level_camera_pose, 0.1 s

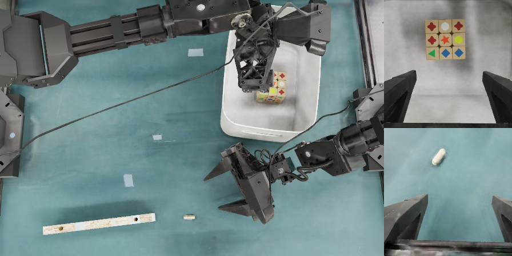R 40 766 34, -81 49 -31, -45 -19 87, 61. L 136 651 270, 37 93 -5, -12 0 -99, 61. Camera 810, -1 97 22, 100 1 0
R510691259419549469455481587061 L534663318537593495488500401061

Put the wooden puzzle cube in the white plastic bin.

L531653319537593496489500401061
